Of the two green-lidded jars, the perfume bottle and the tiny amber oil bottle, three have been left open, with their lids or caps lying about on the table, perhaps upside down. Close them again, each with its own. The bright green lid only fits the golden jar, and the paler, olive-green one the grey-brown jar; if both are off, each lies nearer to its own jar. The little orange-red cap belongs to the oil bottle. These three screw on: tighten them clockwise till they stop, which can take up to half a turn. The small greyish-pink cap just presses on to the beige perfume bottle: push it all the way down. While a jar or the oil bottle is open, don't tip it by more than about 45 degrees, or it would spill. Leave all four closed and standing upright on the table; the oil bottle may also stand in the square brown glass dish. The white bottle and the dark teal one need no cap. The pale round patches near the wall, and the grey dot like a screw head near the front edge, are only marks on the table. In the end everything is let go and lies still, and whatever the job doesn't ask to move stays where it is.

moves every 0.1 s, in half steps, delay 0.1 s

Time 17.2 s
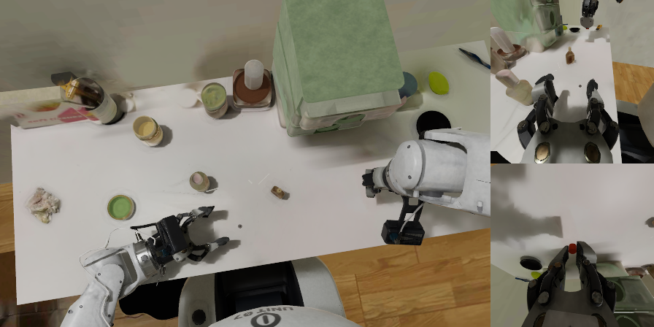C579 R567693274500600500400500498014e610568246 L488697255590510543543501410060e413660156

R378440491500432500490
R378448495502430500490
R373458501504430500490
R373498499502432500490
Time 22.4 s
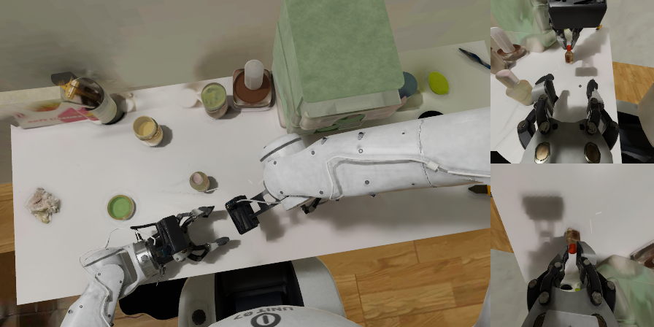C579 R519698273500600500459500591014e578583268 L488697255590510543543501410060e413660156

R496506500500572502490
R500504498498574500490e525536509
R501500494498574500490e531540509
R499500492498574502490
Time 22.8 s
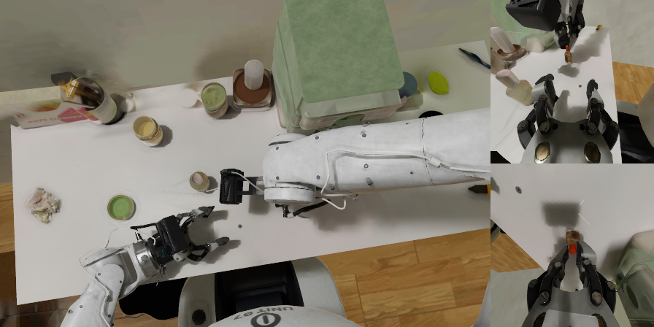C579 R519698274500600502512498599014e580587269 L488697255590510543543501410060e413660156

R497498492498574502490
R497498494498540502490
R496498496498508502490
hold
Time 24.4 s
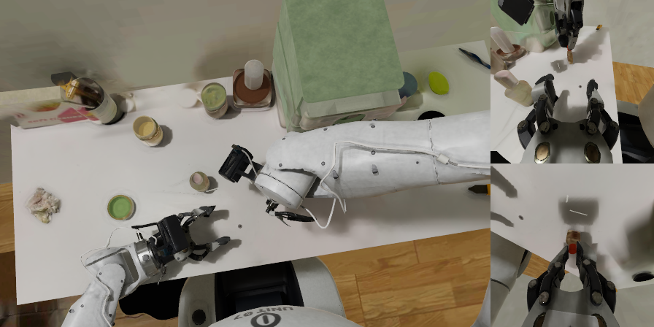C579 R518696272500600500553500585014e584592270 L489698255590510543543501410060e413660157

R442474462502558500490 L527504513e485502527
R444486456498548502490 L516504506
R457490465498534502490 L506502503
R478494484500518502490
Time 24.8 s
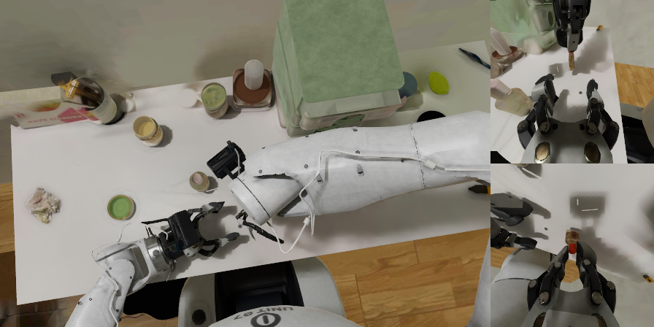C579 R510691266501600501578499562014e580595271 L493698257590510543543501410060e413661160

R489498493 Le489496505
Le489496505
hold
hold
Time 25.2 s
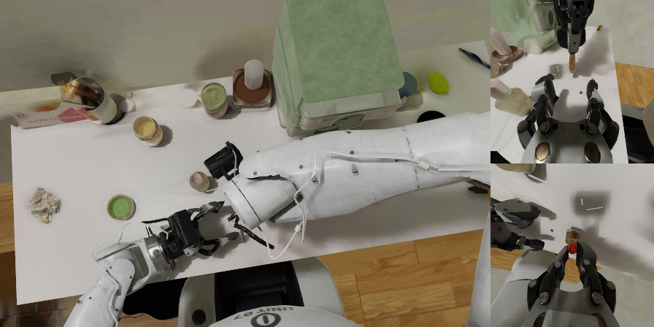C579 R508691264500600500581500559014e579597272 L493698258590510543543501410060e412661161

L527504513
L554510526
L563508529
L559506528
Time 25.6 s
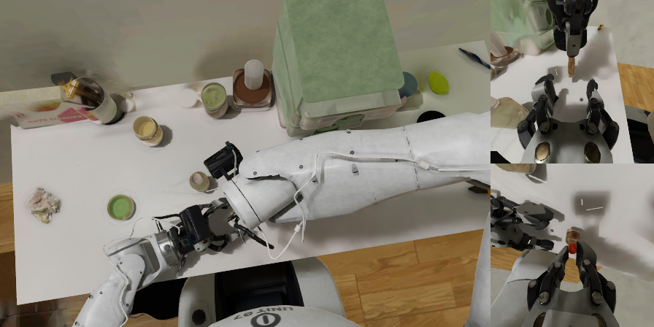C579 R507691264500600500581500558014e579597272 L500700261590510543543501410060e416664164

L548506523e515516534
L536504518e505510529
L525504511
L521502510
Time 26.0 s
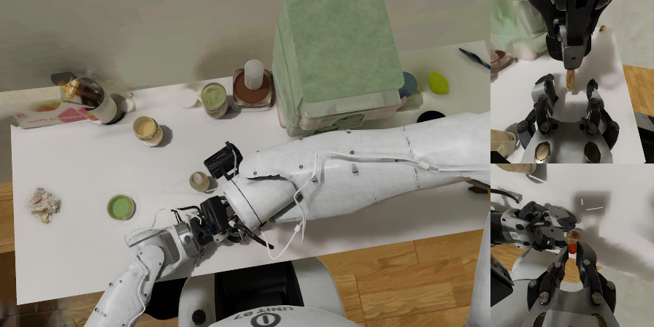C579 R507691264500600500581500558014e579597272 L509701265590510543543501410060e420668169

L513502507
L508502505
L502502502500500500460
L500502502500500500460
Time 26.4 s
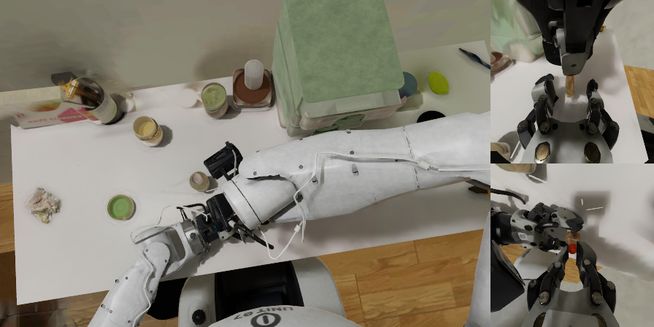C579 R507691264500600500581500558014e579597272 L511701266590510543543501410054e421669171

L500500500500500500460
L500500500500500500471
L500500500500500500484
L500500500500500500486
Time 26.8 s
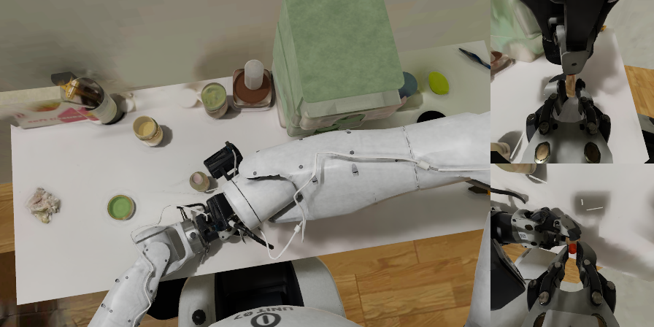C579 R507691264500600500581500558014e579597272 L511702266590510543543501410015e421669171

L500500500500500500486
L500500500500500500486
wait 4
R500500500500518500490
R500500500500536500490
R502498502500540498490e465432484
R502498502502540498490e471446485
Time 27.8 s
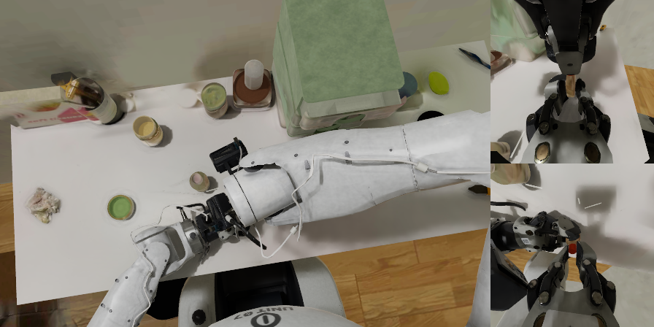C579 R507691264500600500590500543014e577591271 L511702266590510543543501410015e421669171

R502498502502540498490
R500498502502540500490
R500500500500542500490e491482493
R500500500500542500490e483470488
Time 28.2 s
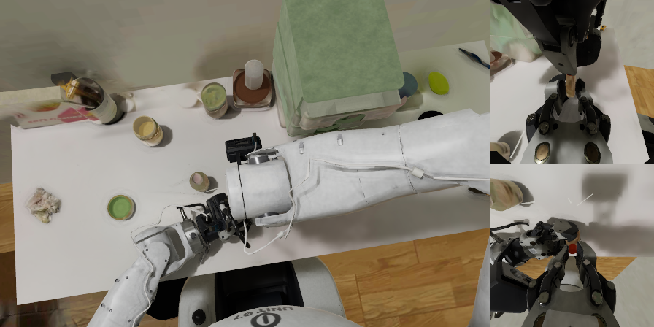C579 R507691264500600500599500513014e573585269 L511702266590510543543501410015e421669171

R500498500500540500490
R500498500500540500490
R500500500500500500490
R500500500500500500490
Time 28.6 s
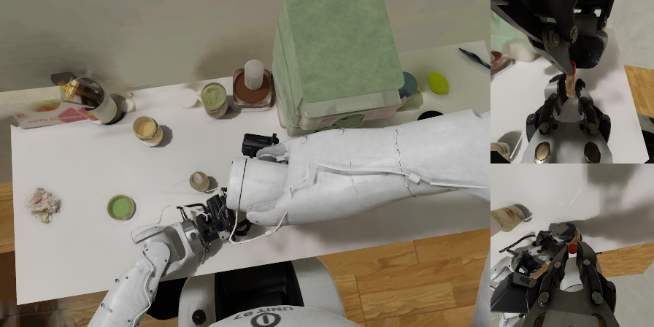C579 R508691264500600500599500489014e571581267 L511702266590510543543501410015e421669171

R498500498500512500490
hold
hold
L500500500500500500540
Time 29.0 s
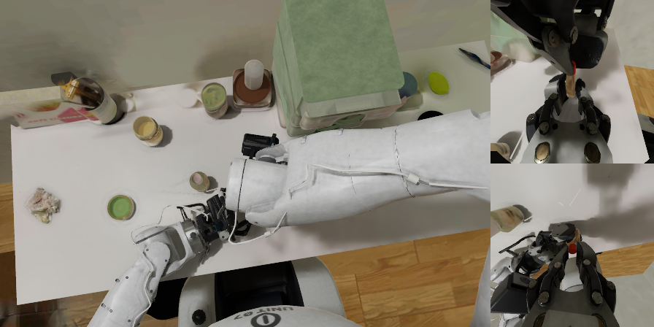C579 R508691264501600501599499486014e570581267 L511702266590510543543501410015e421669171

L500500500500500500540
L462492482500500500538
Re474464481 L424486462500500500519
R502516500e464468482 L404490452498500502506
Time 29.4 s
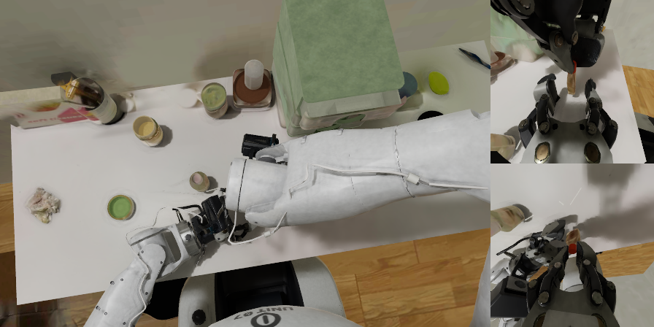C579 R507691264500600500599500486014e570580267 L506700264590509543543501410056e418667169

R509532509502498498490 L407490450
R506536503 L445494470
R502530500e472496495 L483500488e476480498
R500520500e469486489 Le485490507
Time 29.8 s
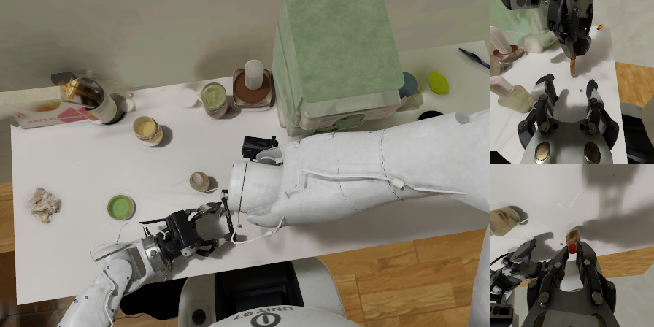C579 R507696264500600500599500486014e565579266 L492698257589511543544501410059e408658163

R502512504
R500506504
hold
hold
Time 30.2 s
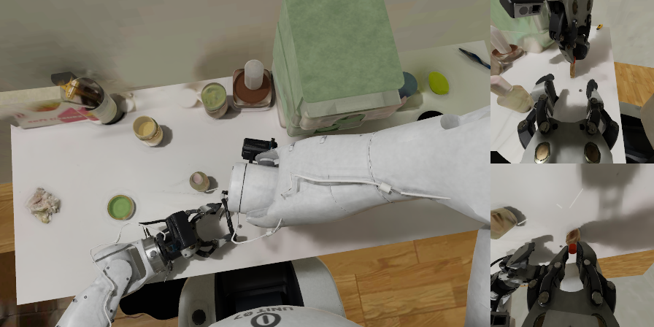C579 R508698264500600500599500487014e562578265 L492698257590511543543501410059e407658163

hold
hold
hold
hold
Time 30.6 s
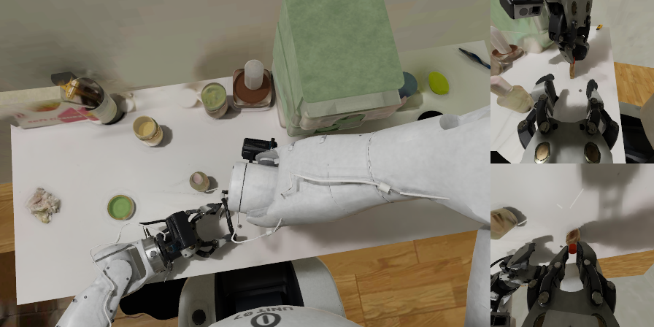C579 R507698264500600500599500487014e562578265 L492698257590511543543501410059e406657163

R502500500500500500527
R502500500500500500527
R500464500500498502540 L481502494495500514527
R500428500500498502540e515440467 L461502486489500525527
R500438500500468516540e547454477 L442500482484500537517
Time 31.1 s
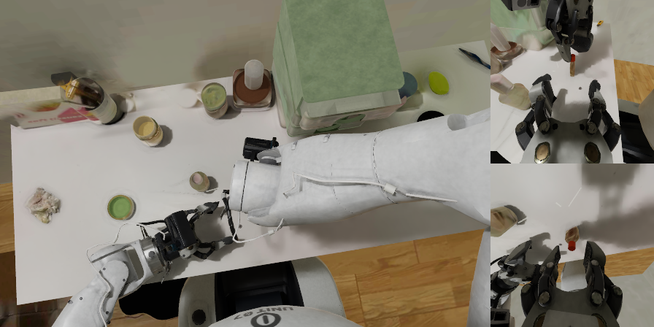C579 R508694264500600499599500487055e564576264 L490699256589517543543500410076e404655163

R506466497499438526523 L433500483479500544500
R515482488497436528509 L430498493481500544500
R515484488501442528500 L434498499484500541500
R515484488505440531500 L427498508482500542500
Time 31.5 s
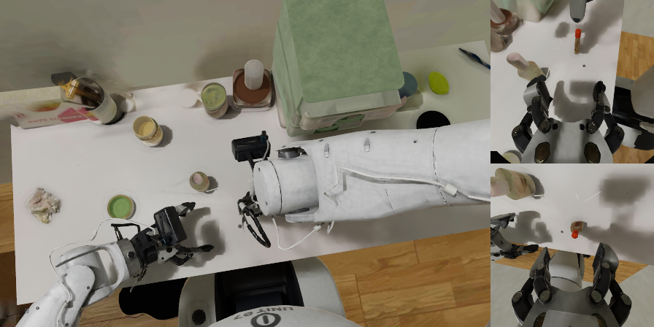C579 R508687263482598496595518527086e576571261 L476699254579548538544500410086e394642163

R517482488506438535500 L420498518479502544500
R519482492510438537500e588512485 L415494529483502547500
R521482492514442540500e592522483 L414494533483502547500
R517480492518446544500 L416494536481502546500
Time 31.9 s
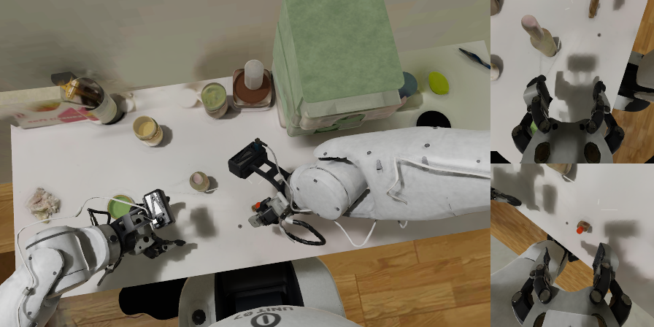C579 R510683261460591489564536568086e591571259 L460700256559576527543499410086e387635171

R517480492520446544500 L413494539481500546500
R517478496523450547500 L422492538484500543500
R516478500527454549500e589556471 L430494533486500539500
R514478499529460547500e590566469 L429494525484500541500
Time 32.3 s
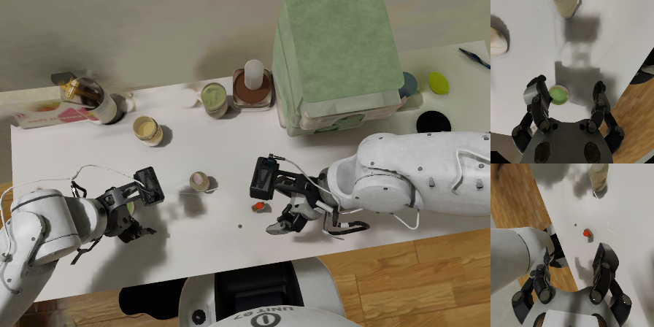C579 R513679260437576482517536592086e608578254 L442699261531594514543500410086e387636183

R512480503527466547500 L424496516479500544500e499480572
R512480505531468551500 L441496510484500535500e485450565
R513482509537470554500 L451494505489500527500
R511480509539472554500 L472496501494500516500
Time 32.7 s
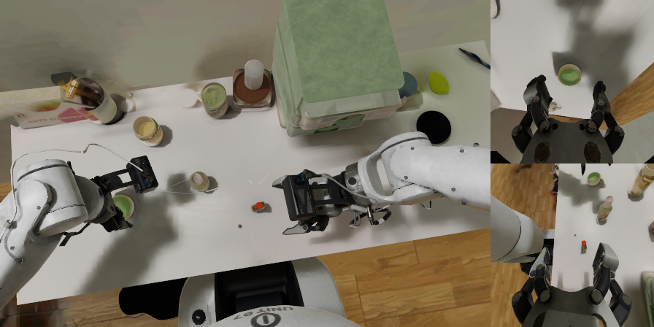C579 R515674260419554477480511597086e623591248 L430699263505600502543499410086e386632195

R511478513541476554500 L488498503499500506500
R510478515545480555500e524568480 L496500502e493472509
R510480515547484553500e513560489 Le491468511
R510482515547488553500 L494498501
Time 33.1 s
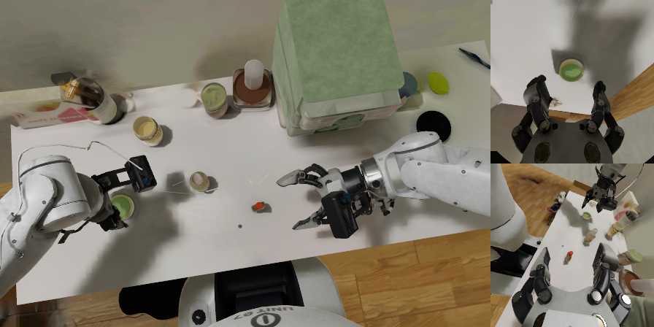C579 R517668262407526474466468588086e629604244 L428699263501600500543500410086e385627198

R511484513549490553500
R507492509538494540500
R505496507525498527500 Le495472510
R502498504513500513500e500518500 Le495474510
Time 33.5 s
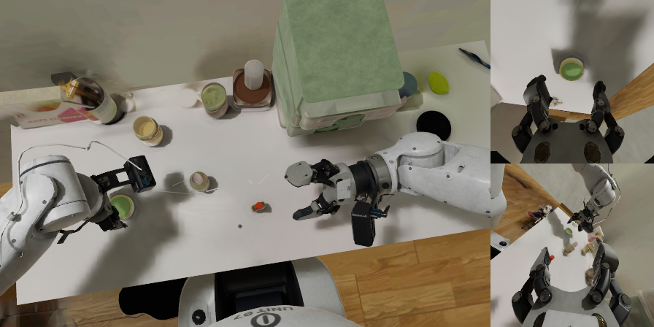C579 R519664264404502473479433571086e628611246 L428699263501600500543500410086e384625199

Re502512496 L494498501
hold
hold
hold
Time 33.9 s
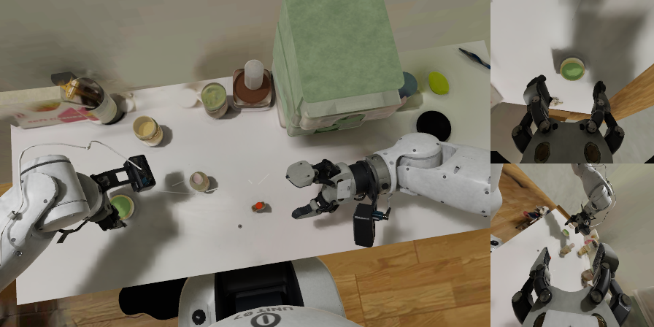C579 R519664265404499473481430569086e628613246 L427699263500600500543500410086e384623199

hold
L502522500
L504546500
L505550494
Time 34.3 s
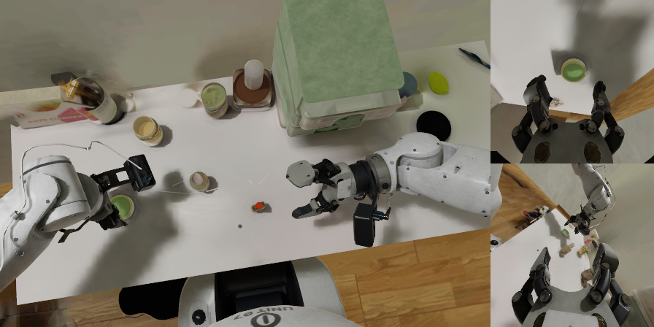C579 R519664265404499473481430569086e628613246 L427701264500600501543501410086e384623200

L505540494
L502530496e503496510
L502528496e501492512
L498514500
